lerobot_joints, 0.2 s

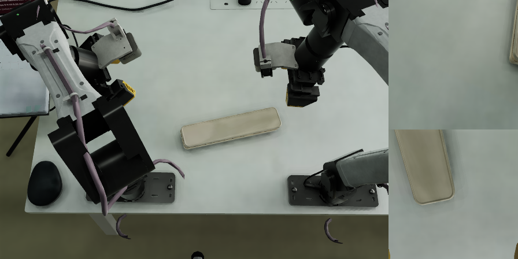R joints 24 78 69 -78 -11 -68, 197 -107 156, -3 19 -98, 100 4 -2, 75. L joints 34 72 63 -89 37 101, 191 237 180, 25 -56 -79, -90 -43 1, 79. Camera -186 87 851, 36 0 -93, 2 -100 1
{"right_j1.pos": 24.0, "right_j2.pos": 77.9, "right_j3.pos": 69.1, "right_j4.pos": -78.3, "right_j5.pos": -10.6, "right_j6.pos": -67.8, "right_grip.pos": 79, "left_j1.pos": 33.7, "left_j2.pos": 71.7, "left_j3.pos": 62.6, "left_j4.pos": -88.6, "left_j5.pos": 37.5, "left_j6.pos": 101.2, "left_grip.pos": 84}

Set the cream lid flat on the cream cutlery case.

{"right_j1.pos": 24.1, "right_j2.pos": 77.6, "right_j3.pos": 68.9, "right_j4.pos": -78.1, "right_j5.pos": -13.0, "right_j6.pos": -72.7, "right_grip.pos": 80, "left_j1.pos": 33.7, "left_j2.pos": 71.7, "left_j3.pos": 62.6, "left_j4.pos": -88.6, "left_j5.pos": 37.5, "left_j6.pos": 101.2, "left_grip.pos": 85}
